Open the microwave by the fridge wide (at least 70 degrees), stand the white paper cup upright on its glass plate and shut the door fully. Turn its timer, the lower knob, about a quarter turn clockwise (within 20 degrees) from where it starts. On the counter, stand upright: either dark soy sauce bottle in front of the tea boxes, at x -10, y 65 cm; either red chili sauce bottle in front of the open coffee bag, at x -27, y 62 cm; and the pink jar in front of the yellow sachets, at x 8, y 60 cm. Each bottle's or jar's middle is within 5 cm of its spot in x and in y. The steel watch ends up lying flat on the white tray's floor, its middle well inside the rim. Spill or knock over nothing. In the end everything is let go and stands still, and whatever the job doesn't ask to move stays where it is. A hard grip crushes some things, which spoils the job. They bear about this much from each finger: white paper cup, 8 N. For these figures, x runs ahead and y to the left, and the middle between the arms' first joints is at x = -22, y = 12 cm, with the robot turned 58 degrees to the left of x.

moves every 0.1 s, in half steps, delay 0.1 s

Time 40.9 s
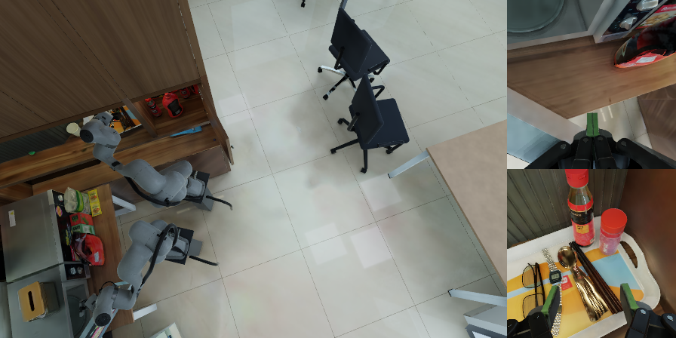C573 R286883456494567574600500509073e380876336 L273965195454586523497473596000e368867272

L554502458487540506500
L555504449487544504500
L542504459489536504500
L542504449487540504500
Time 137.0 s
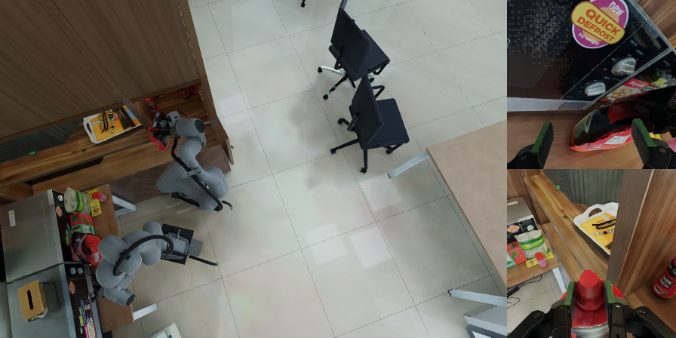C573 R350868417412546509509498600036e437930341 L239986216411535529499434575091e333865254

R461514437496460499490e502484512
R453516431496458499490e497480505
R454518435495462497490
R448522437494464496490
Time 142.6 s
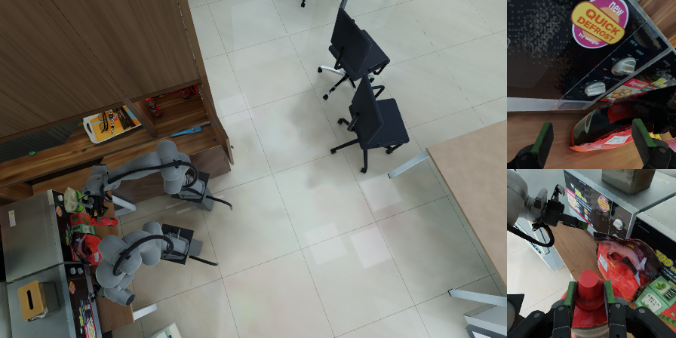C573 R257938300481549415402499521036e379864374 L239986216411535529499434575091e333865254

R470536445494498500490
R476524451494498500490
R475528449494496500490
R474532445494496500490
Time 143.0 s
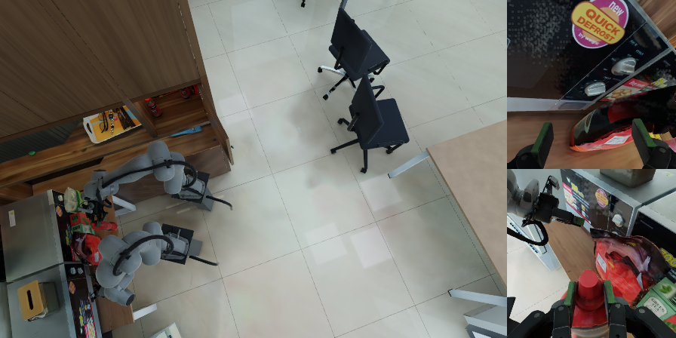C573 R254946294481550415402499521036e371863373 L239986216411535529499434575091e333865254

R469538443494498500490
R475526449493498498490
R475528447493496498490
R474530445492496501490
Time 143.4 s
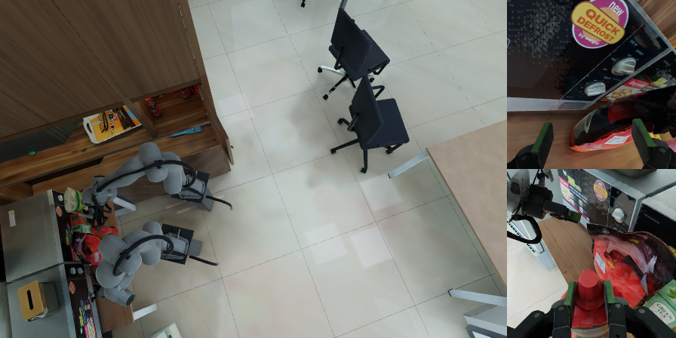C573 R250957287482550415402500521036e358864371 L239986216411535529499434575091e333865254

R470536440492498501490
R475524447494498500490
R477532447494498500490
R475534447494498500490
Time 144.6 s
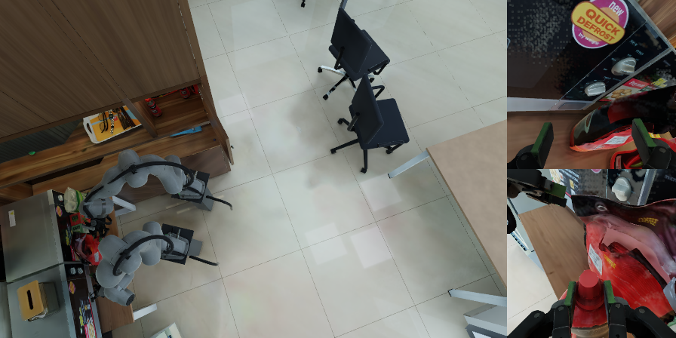C573 R241982273481549415402500522036e331872365 L239986216411535529499434575091e333865254

R503496482494496502490
R506502486
R506504487
R507510489
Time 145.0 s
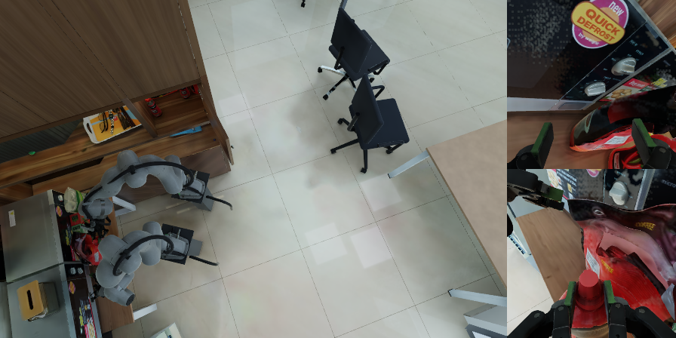C573 R240982272481548414402500522036e330872364 L239986216411535529499434575091e333865254

R508516491
R510520493
R511520494
R512522498
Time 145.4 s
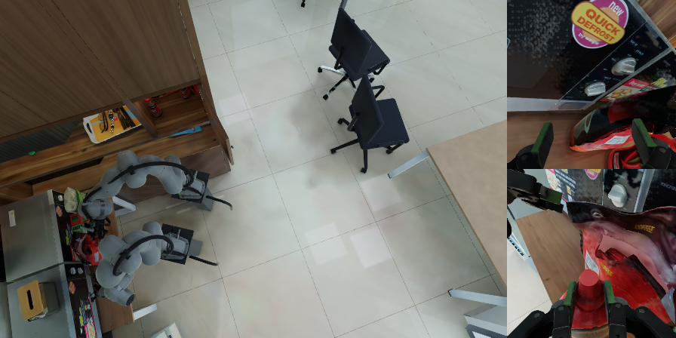C573 R239982271480547414403499522036e329873364 L239986216411535529499434575091e333865254

R515522500499494498490
R515522500499494498490
R515522500501494497490
R515522500501494497490
R515522501501494497490
R515522501501494497490
R515522501502494499490
R515520508
R515520514
R514518517
R514518523
R514516529
R514516531
R514516531
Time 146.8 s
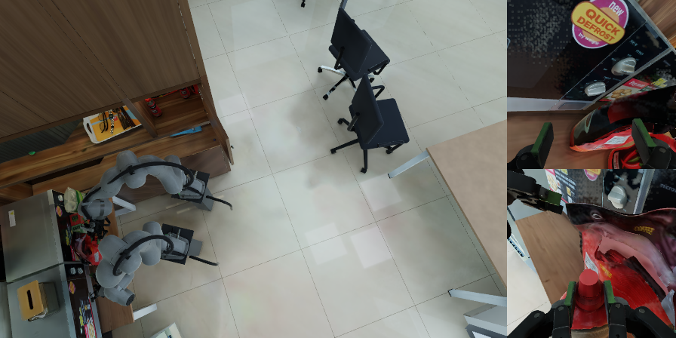C573 R239982271480546414403500522036e329873364 L239986216411535529499434575091e333865254

R515516529502494499490
R515516527502494499490
R517516526504494499490
R517516526504494499490
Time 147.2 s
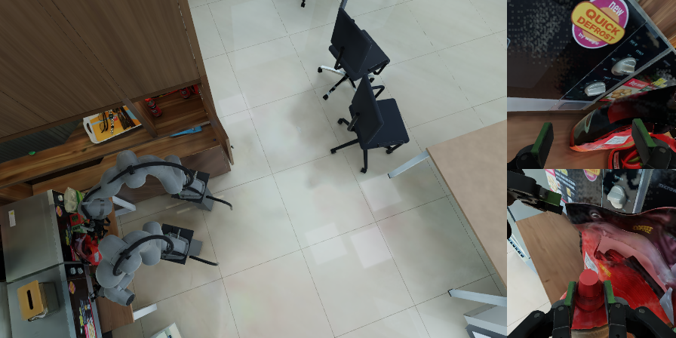C573 R239982272480546413402500522036e329873364 L239986216411535529499434575091e333865254

R516516524504494499490
R516516524504494499490
R516516524504494499490
R516516524504494499530
R516516524504494499530
R516516524504494499530
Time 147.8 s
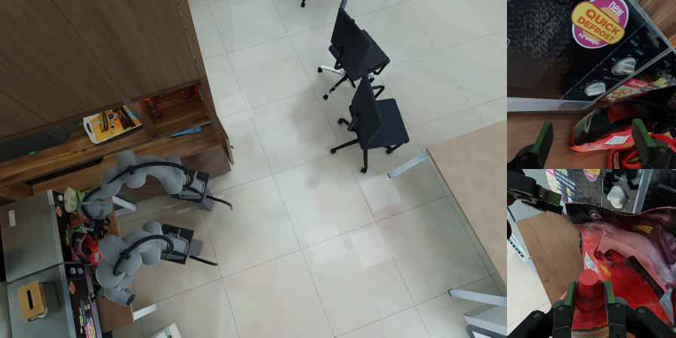C573 R239982272480546413402500522040e329873364 L239986216411535529499434575091e333865254

R518516524504494499523
R520512517501494497514
R521508508
R515496500
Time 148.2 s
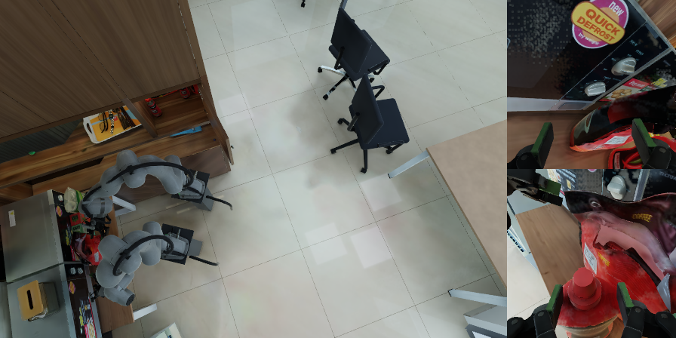C573 R241985275482548414402500520067e328873365 L239986216411535529499434575091e333865254

R503488497
R497484497
R497484497
R497486499
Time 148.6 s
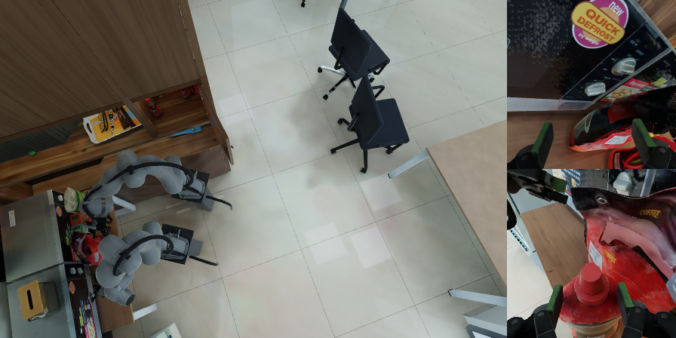C573 R241985275483547413402500519067e329873365 L239986216411535529499434575091e333865254

R496488499
R497494499
R498498501
hold
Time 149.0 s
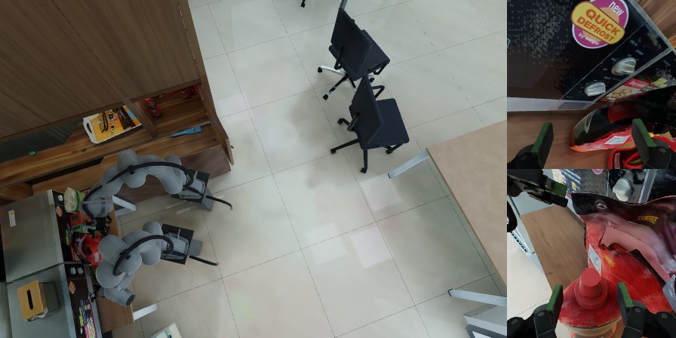C573 R241983275483547413402499519067e329873365 L239986216411535529499434575091e333865254

R508468533501506497500
R519434565501510497500
R534402594503520497500
R550380610503526497500
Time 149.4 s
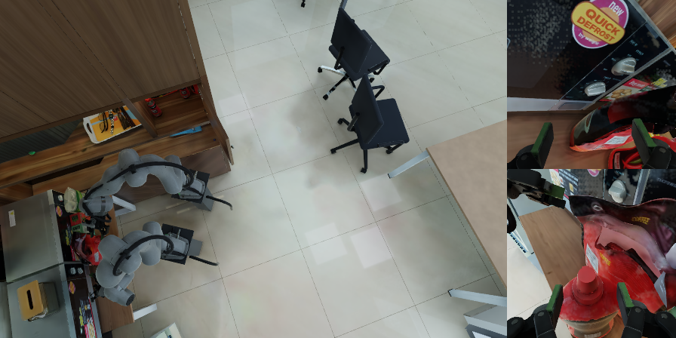C573 R240978280480547414403500523067e337870367 L239986216411535529499434575091e333865254

R566372613503532497500
R576372612505536496500
R580378611505540496500
R580382613508546498500
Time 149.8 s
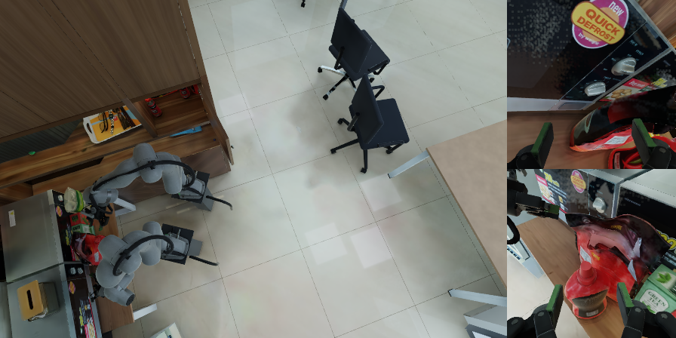C573 R246959295467548419407500538067e362865371 L239986216411535529499434575091e333865254

R580384613507548496500
R582384612507552496500
R583384608507554496500
R582384606508556498500
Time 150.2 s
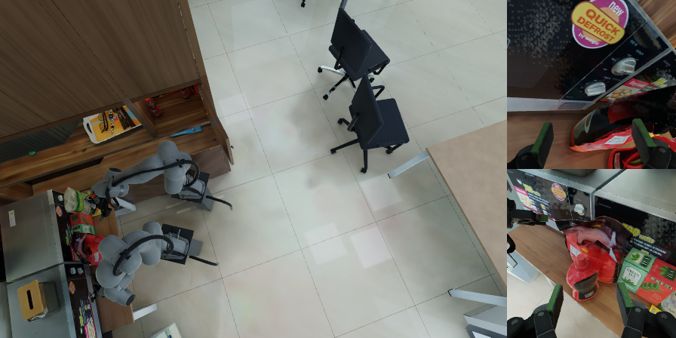C573 R255942311451552430418501558067e392869375 L239986216411535529499434575091e333865254

R582384604506558498507
R582386604506560498507
R578388607504562499506
R575392610504562499500
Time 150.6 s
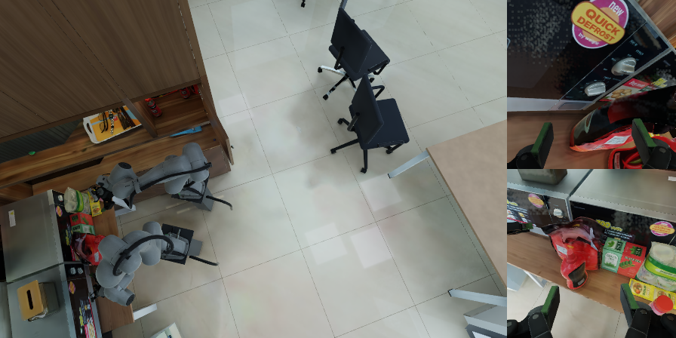C573 R265924324436555446436501577074e420886374 L239986216411535529499434575091e333865254

R576398612503562497500
R575402610503564497500
R574406606503564497500
R574404600502564499500
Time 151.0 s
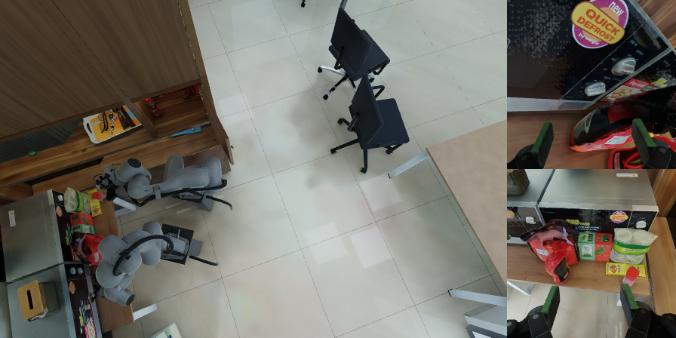C573 R275912338426558465457500590074e436907363 L239986216411535529499434575091e333865254

R575402596502562499500
R576400593499560498500e495578420
R578400593497558499500e488552437
R577404589497556499500
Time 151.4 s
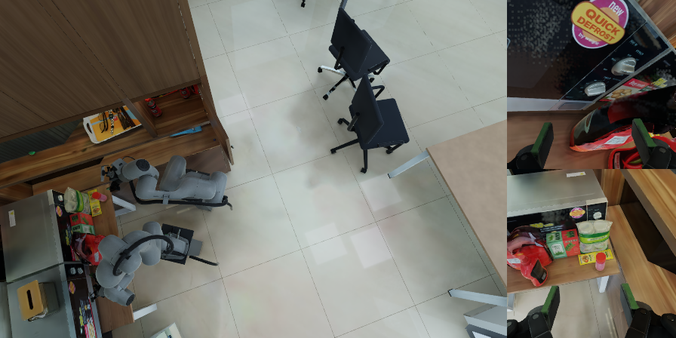C573 R288898355420559494491498600074e438926347 L239986216411535529499434575091e333865254

R571414578496550499500
R564424570497548499500
R555434560497542499500e481492468
R553438561497542499500e484486476
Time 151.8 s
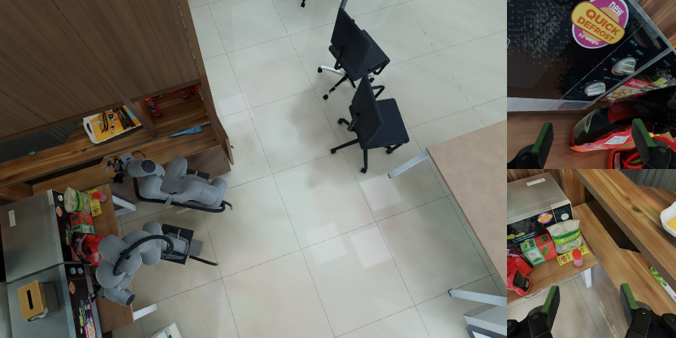C573 R298889367421560513515499599074e437931341 L239986216411535529499434575091e333865254

R554440558497540499500
R553444552496534499500
R556446556496536499500
R559446559497540499500e481480474
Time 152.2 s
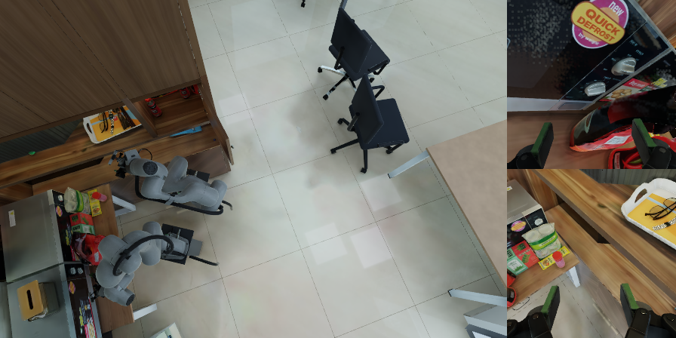C573 R307883376425561527533499594074e435932337 L239986216411535529499434575091e333865254

R554450556498538501500e483480478
R558452555498538501500
R560456556498538501500
R557458553498536501500
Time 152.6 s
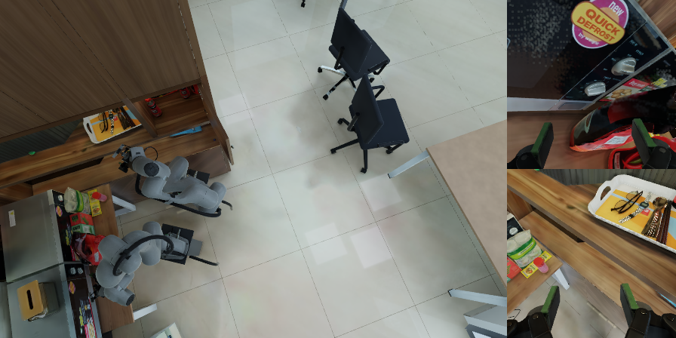C573 R316879385432561541551499586074e433931334 L239986216411535529499434575091e333865254

R560460556498538501500e480480477
R563462560498540501500e481480479
R558466555498536501500
R558466557498534501500
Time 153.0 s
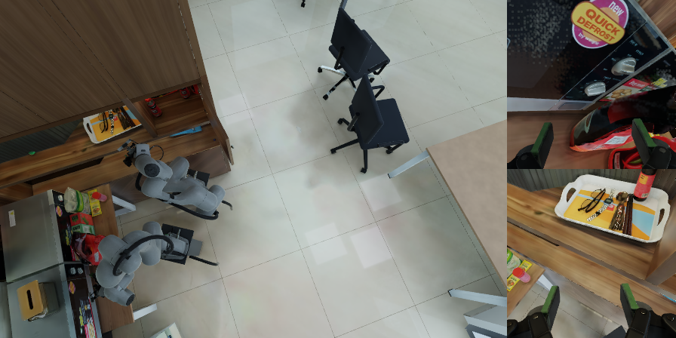C573 R326876394442561554567499574074e430931330 L239986216411535529499434575091e333865254

R559468561498536501500
R558468563498536501500e476474478
R559470567498536501500e477472480
R558472570498536501500
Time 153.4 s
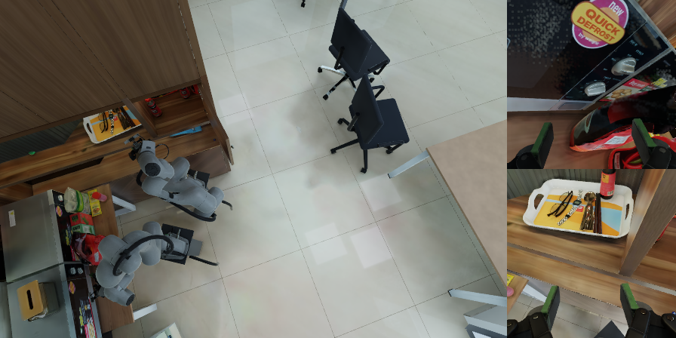C573 R337874404453561563580499560074e428931327 L239986216411535529499434575091e333865254

R557474572498536501500
R539476555498526501500
R535478558497524499500e482464491
R538480566497526499500e483460493
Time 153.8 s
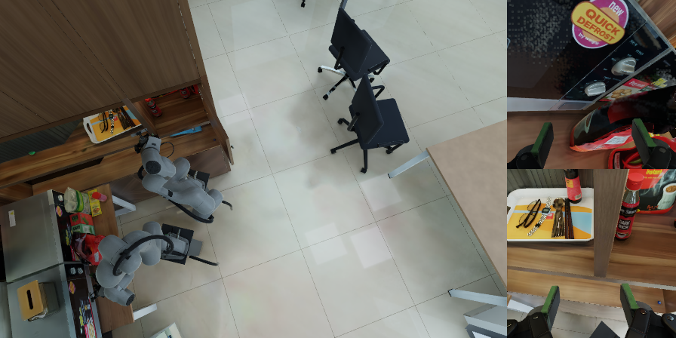C573 R346873412462560570588500547074e426931325 L239986216411535529499434575091e333865254

R543482576497528499500
R531484564497522499500
R528488569498522501500
R529490577498522501500
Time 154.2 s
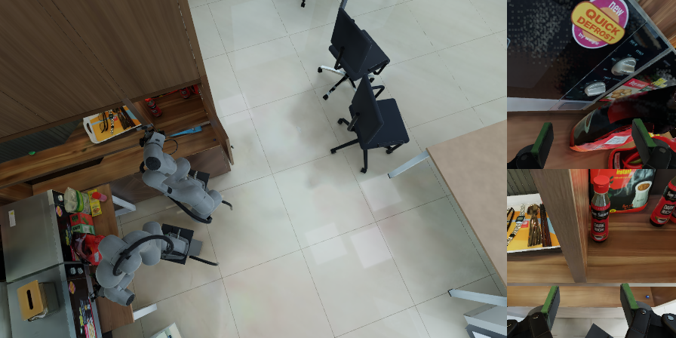C573 R354873421472561574593500536074e424929324 L239986216411535529499434575091e333865254

R534492588500524500500
R523492577500518500500
R518496582501516502500
R517498587503516501500
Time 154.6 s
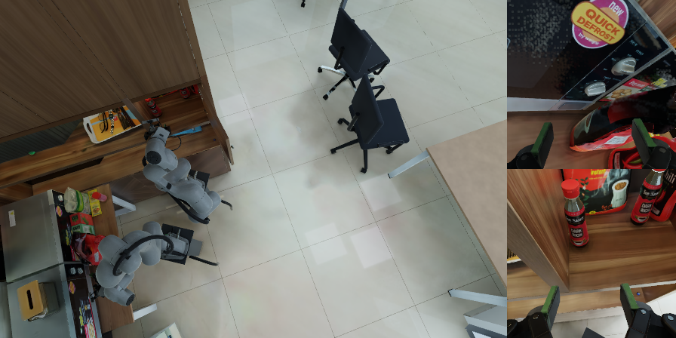C573 R361875430480562576597500526074e422927322 L239986216411535529499434575091e333865254

R523502598503516501500
R514502582503512501500
R512506584502510499500
R512510589502510499500
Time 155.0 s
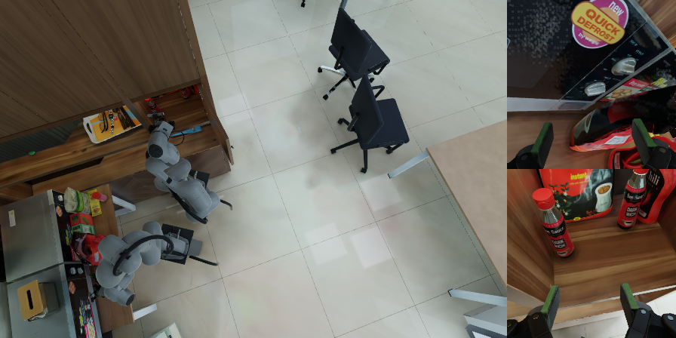C573 R366877441485562577598500519074e421924322 L239986216411535529499434575091e333865254

R515514598503510501500
R508510584503508501500
R509512585503508501500e474448498
R510514589502510499500e470442499
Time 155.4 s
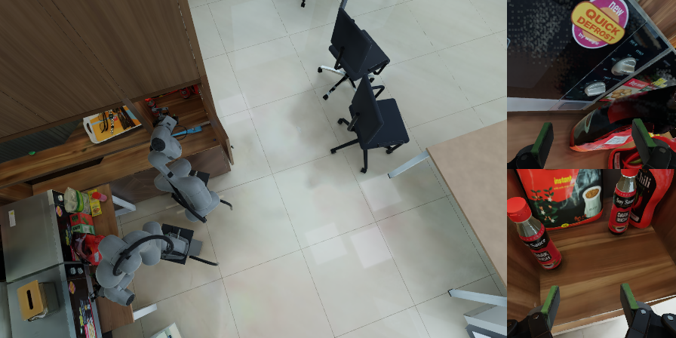C573 R369881451488562578599500515074e420921323 L239986216411535529499434575091e333865254

R515518598502512499500
R510514585502510499500
R508516590502512499500
R509516594502512499500
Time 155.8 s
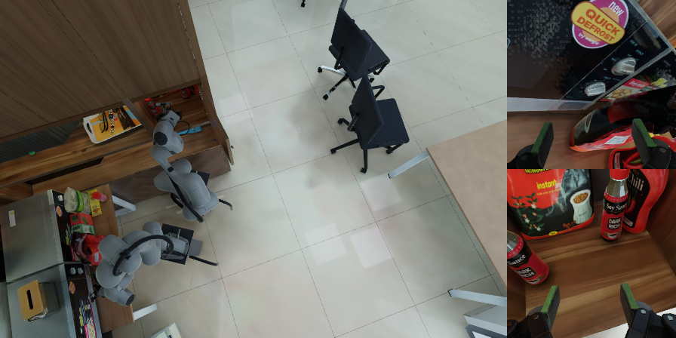C573 R373885461492562578599500510074e418916323 L239986216411535529499434575091e333865254

R512522603502514499500
R507518588502512499500
R508518592502514499500
R510520596502516499500
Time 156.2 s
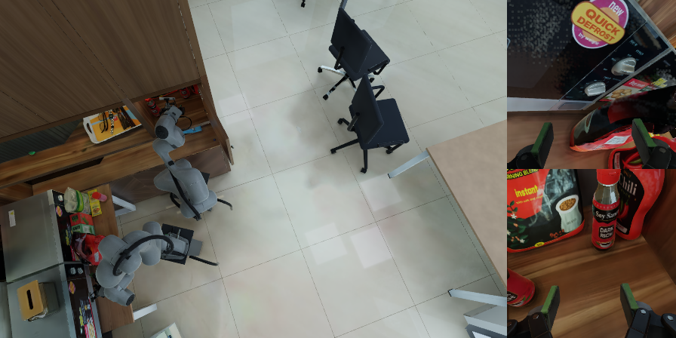C573 R376889472496562578600500504074e417910325 L239986216411535529499434575091e333865254

R512522601502518499500
R508520590502514499500
R503518583502514499500
R501512575502514499500
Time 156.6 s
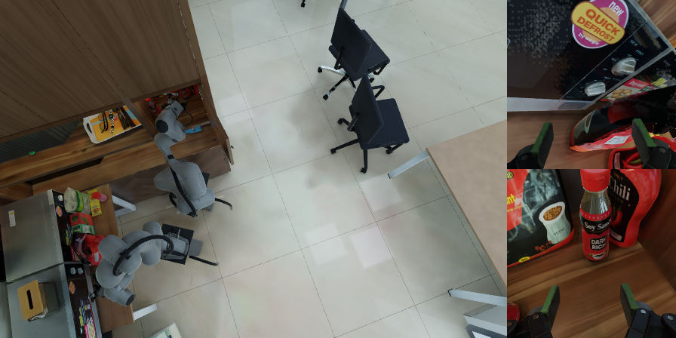C573 R378894482502562578600500497074e413902328 L239986216411535529499434575091e333865254

R502508571502514499500
R502504565502512499500
R502498560504510499500
R503494554504508499500
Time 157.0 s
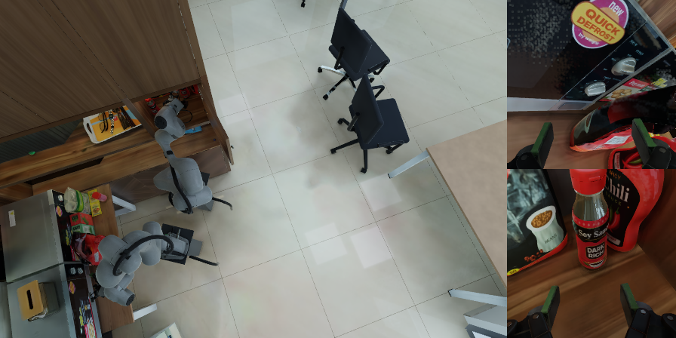C573 R379897488507563578600500491074e410896331 L239986216411535529499434575091e333865254

R501492550504506499500
R500492546504506499500
R498492547504506499500
R498492545504506499500
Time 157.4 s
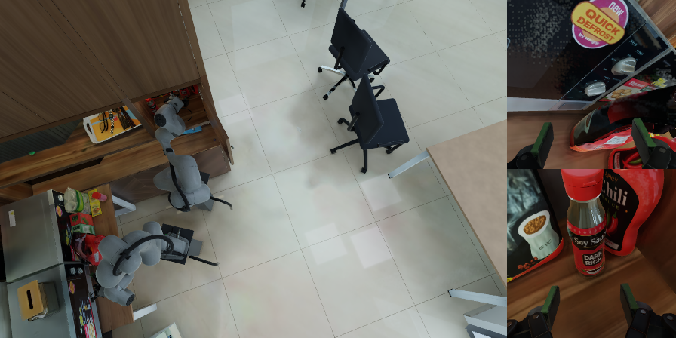C573 R380898491509563578599500488074e408892332 L239986216411535529499434575091e333865254

R496492541
R497490537
R495488531
R497486528
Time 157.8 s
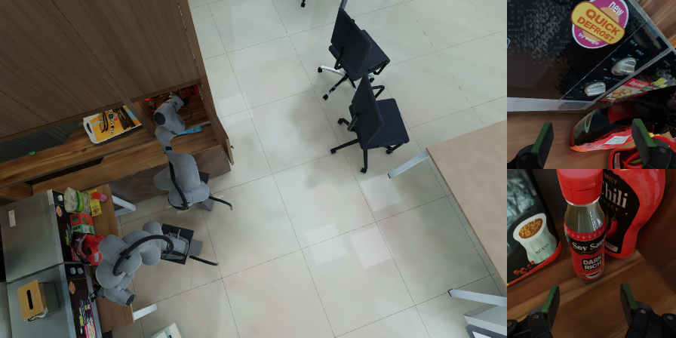C573 R380899493511563577599499487074e407890334 L239986216411535529499434575091e333865254

R496484527
R494484527
R495488523
R497494518
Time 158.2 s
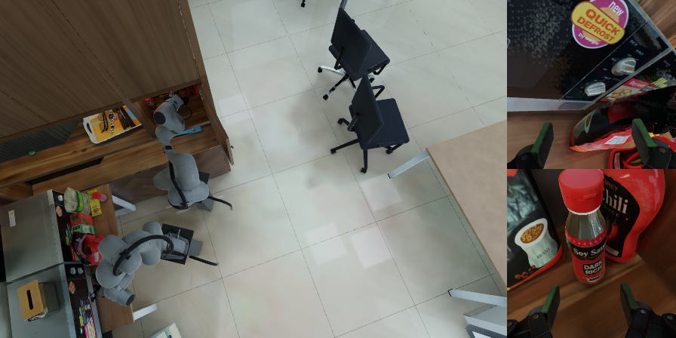C573 R380897495511561578599500487074e406889335 L239986216411535529499434575091e333865254

R499498509
hold
hold
R501498496
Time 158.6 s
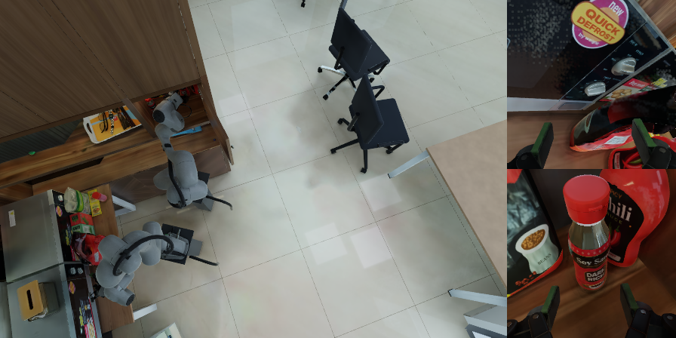C573 R380897497511561578599499486074e405887336 L239986216411535529499434575091e333865254

R500498494
R498500494
R498500494
R498500494
R498500494
R498502494
R497502497
R497504497
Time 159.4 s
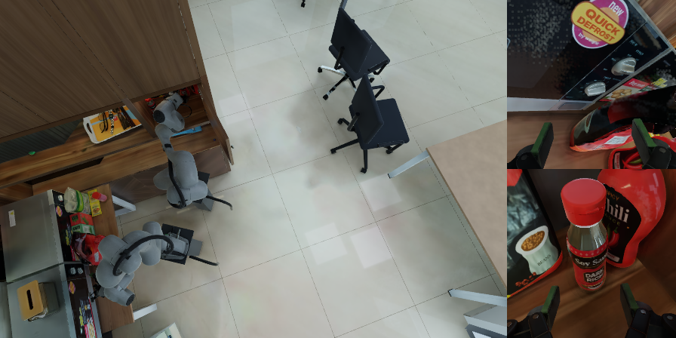C573 R380896497511561579599500486074e405887336 L239986216411535529499434575091e333865254

R497506497
R497506497
R497504497
hold
hold
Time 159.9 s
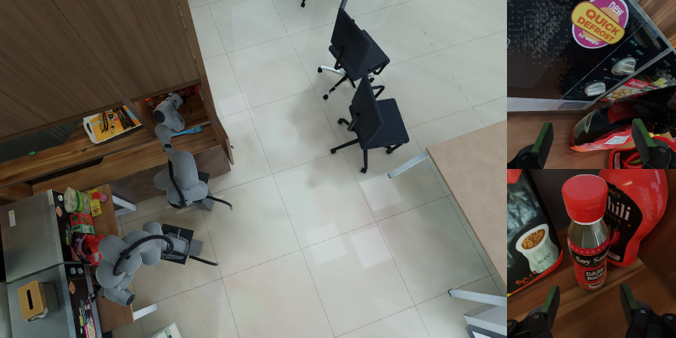C573 R380897497511561578599500486074e405887336 L239986216411535529499434575091e333865254

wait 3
R503500522
R506500544
R509500567
R511498587
R510494591
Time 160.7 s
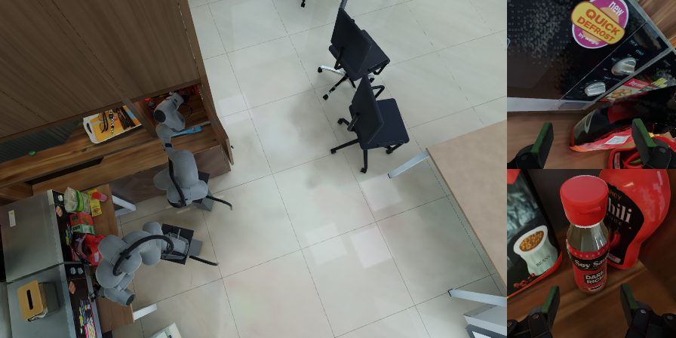C573 R380898500510561578599500487074e405885339 L239986216411535529499434575091e333865254

R510492589
R508490577
R509488567
R508488550
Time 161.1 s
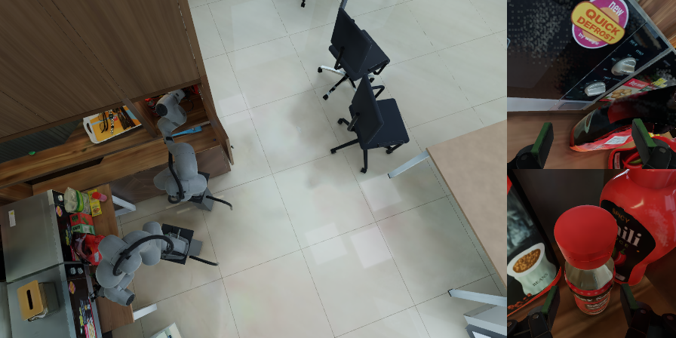C573 R381898509510562578599500487074e404880346 L239986216411535529499434575091e333865254

R508490537
R505490528
R505490523
R504492520501500502460
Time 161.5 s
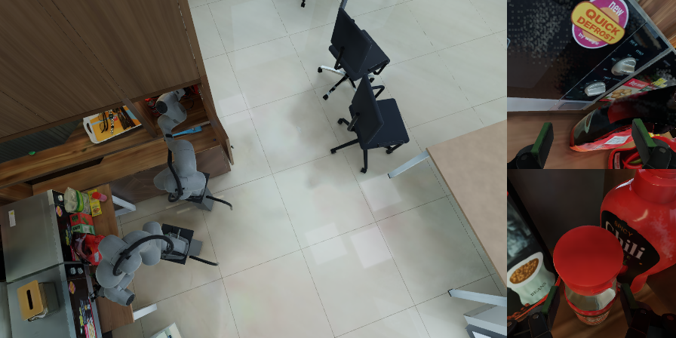C573 R381898511511562578599499487074e403878348 L239986216411535529499434575091e333865254

R504492520501500502460
R502494518501500502460
R500496515500500500460
R499498509500500500460
